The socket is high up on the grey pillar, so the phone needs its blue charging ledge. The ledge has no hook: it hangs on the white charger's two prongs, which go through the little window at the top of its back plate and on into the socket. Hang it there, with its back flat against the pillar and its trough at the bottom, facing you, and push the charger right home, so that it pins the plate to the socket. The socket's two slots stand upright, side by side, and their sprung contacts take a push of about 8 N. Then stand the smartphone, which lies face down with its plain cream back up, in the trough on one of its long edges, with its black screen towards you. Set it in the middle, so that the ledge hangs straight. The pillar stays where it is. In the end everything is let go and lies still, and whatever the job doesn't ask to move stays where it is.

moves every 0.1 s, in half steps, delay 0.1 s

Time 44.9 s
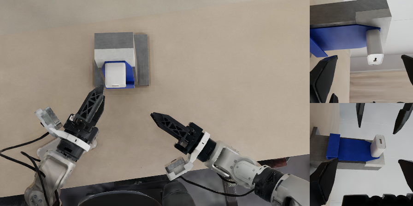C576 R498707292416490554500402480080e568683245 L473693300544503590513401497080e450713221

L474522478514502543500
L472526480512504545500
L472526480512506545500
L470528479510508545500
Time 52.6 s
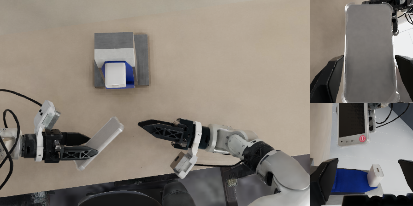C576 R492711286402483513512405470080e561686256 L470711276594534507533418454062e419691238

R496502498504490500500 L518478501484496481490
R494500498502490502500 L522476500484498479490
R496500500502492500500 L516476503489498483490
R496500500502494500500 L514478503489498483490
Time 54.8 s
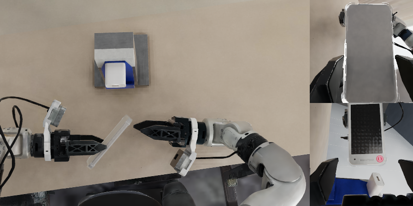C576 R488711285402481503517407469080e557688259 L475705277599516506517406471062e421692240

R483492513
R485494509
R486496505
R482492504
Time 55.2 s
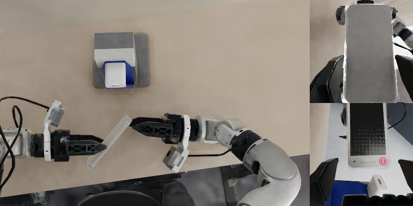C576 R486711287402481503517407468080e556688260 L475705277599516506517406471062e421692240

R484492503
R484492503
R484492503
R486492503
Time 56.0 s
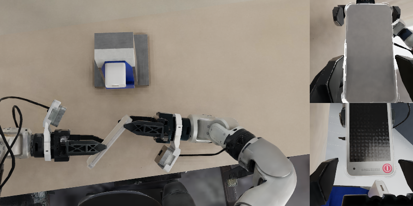C576 R482710287402482504516407468080e554689261 L475705277599516506517406471062e421692240

R498496502502500502460
R498496502502500500460
R500498502502500500460
R500498502502500500460
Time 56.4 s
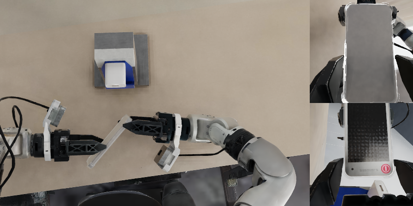C576 R482709287402481503517407468065e554689261 L475705277599516506517406471062e421692240

R500498500502500500460
hold
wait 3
L500500498500500500519
L500500498500500500519
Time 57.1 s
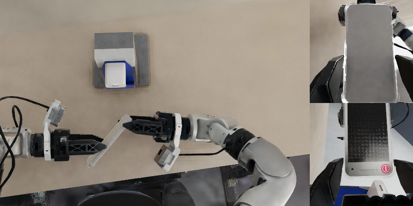C576 R482709287402481503517407467065e554689261 L475705277599515506516406471071e421692240

L500500498500500500517
L498504502
L498504502
L498504502
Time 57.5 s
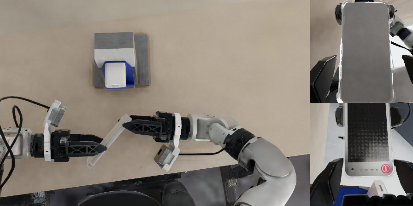C576 R482709287402481503517407467065e554689261 L475705277599515505516406471080e421692240

hold
hold
hold
L488498505
L473494508
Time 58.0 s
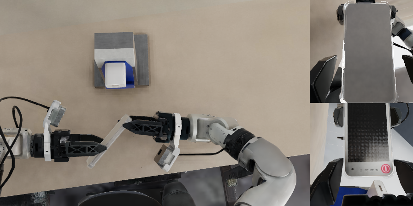C576 R482709287402481503517407467065e556689260 L474705278599515506516406471080e420691240

R501492484498514500490 L463490511
R502482470496526500490 L461488511
R505472466494538500490 L459484505504500504500
R502464474494542501490 L456478500505498508500
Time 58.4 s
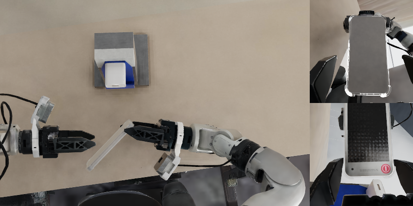C576 R483708283403483516512406469065e560689255 L468703279598516507517406470080e418687240

R506470495490544501490 L452470496509496511500
R507478511488542501490 L452466494509496509500
R512490529486542501490 L458468495509496509500
R515500539482542500490 L464472497509496507500e483456483
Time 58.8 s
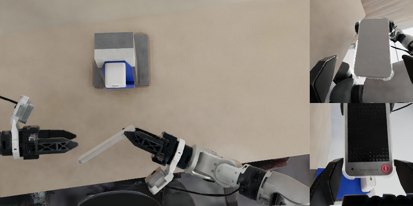C576 R485705285412485545503403475065e564690247 L459697278597523511525409466080e415681238

R518508554478542500490 L478482498506498504500e489468489
R517512562478540500490 L492488499
R517518566478534500490 L502496500
R515520561480528500490 L500496500
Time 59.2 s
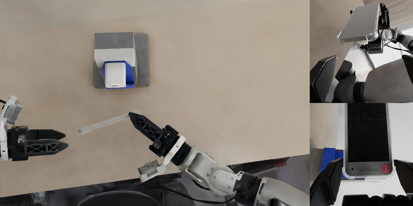C576 R487706294423491563500401486065e563693246 L457696278596524511527410465080e413677237

R516520553482524499490
R511514535488516499490
R508512529492512499490
R504508524494510500490
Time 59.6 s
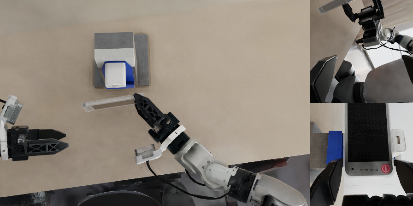C576 R489709302431497572499400495065e560695247 L457696278597523511526410465080e413677237

R504508522494510500490
R504506518494508498490
R503506516496506498490
R503504516498506500490
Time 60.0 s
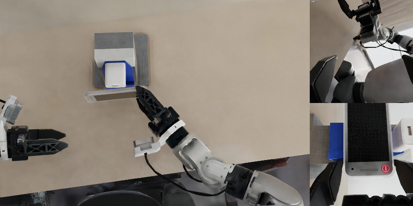C576 R489710306435500576499400500065e559696248 L457696278597523511526410465080e413677237

R503504516496506500490
R503504516496506500490
R501502508
hold
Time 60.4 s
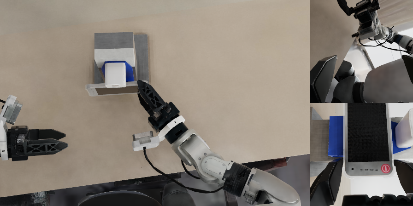C576 R490711309438502578500400502065e558696249 L457696278597523511526410465080e413677237

hold
hold
hold
hold
hold
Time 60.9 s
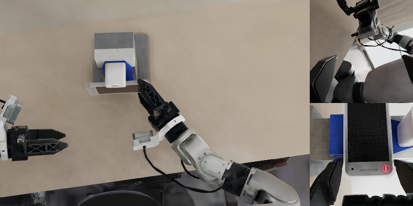C576 R490711309438502578499400502065e558696249 L457696278597523512526410465080e413677237

hold
hold
hold
hold
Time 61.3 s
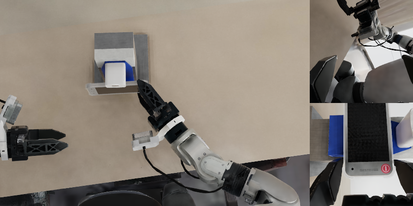C576 R490711309438502578499400501065e558696249 L457696278597523512526410465080e413677237

R502496504502502500490
R503492508
R503490510502504502490
R501492514
R500494518
R502498518
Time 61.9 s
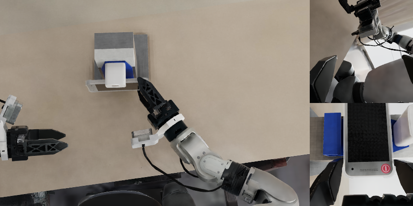C576 R490709311439500579500400500065e557697250 L457696278597523512526410465080e413677237

R502502518
R500502518
R500500518
R501504514
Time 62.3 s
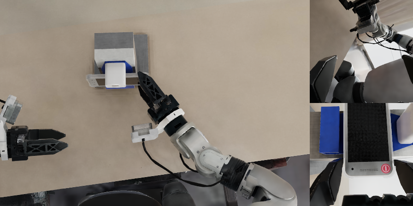C576 R490710313439501580499400501065e556696251 L457696278597523512526410465080e413677237

R501510512
R501510510
R500512506
R500514502498500500490
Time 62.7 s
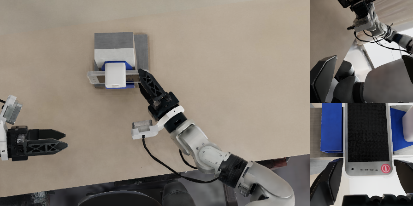C576 R490712315440501580500400501065e556697252 L457696278597523512526410465080e413677237

R500514502
R500516502496500500490
R500518500
R500516500496500500490
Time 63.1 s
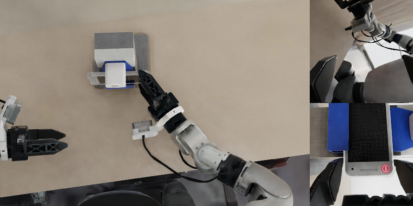C576 R490714315440502580499400502065e555697252 L457696278597523512526410465080e413677237

R500518500
R500520500496500500490
R500520500
R502512500
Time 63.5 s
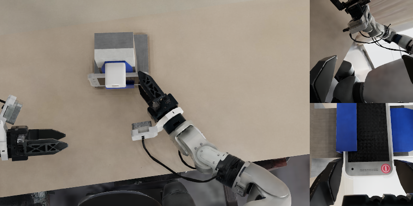C576 R490716315440503580499400503065e554698252 L457696278597523512526410465080e413677237

R502508500
R502504502
R502504502
R502504500
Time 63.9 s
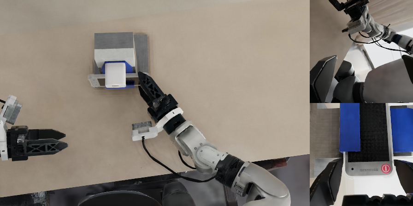C576 R490717315440503580499400503065e554698252 L457696278597523512526410465080e413677237

R502504500
R502504500
hold
hold
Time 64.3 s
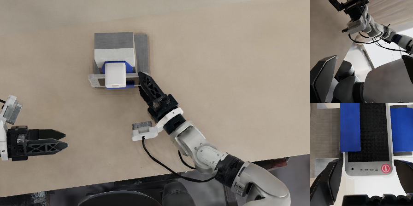C576 R490717315440503580500400503065e554698252 L457696278597523512526410465080e413677237

hold
hold
R500502500498500500516
R500502500498500500516
R500502500498500500514
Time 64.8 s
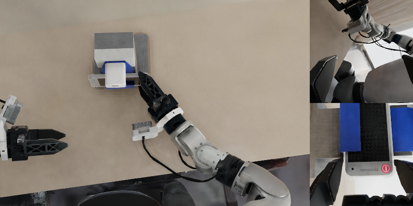C576 R490717315440504580499400504079e554698252 L457696278597523512526410465080e413677237

hold
hold
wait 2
R507498491
R514498481
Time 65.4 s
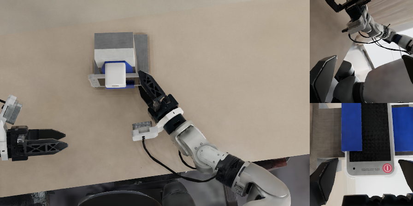C576 R491717314440504580499400505080e555698251 L457696278597523512526410465080e413677237

R525496468
R525494464
R519490467
R514490473
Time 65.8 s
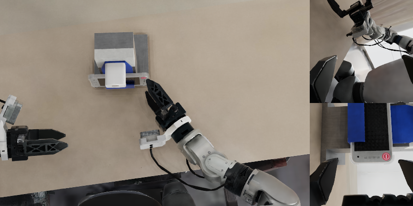C576 R495718308439505579499400506080e559696247 L457696278597523512526410465080e413677237

R514492477
R514494479
R510494481
R509494483
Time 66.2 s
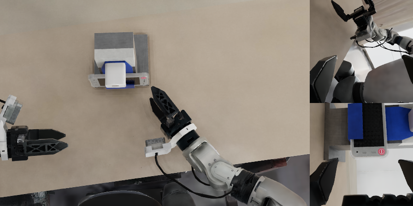C576 R498717305440505580499400506080e562695244 L457696278597523512526410465080e413677237

R509496485
R509496485
R509496487
R505496490
